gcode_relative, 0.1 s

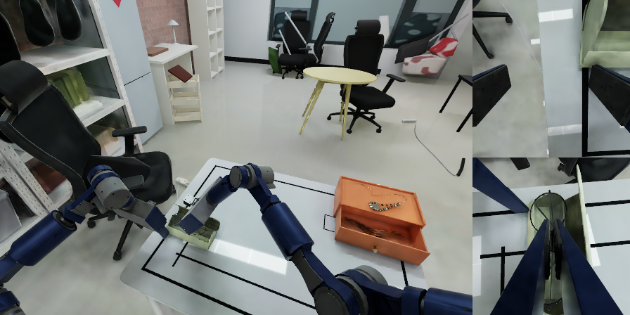R 563 147 67, 25 51 -82, 90 -44 0, 3. L 558 266 20, 23 -11 -97, -41 -91 0, 86. Base. Camera 113 -3 654, 80 0 -61, 0 -100 0

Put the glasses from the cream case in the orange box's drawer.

T1 G91 G1 X-2.6 Y1.6 Z15.3 A0.0 B0.0 C0.0 S0.0
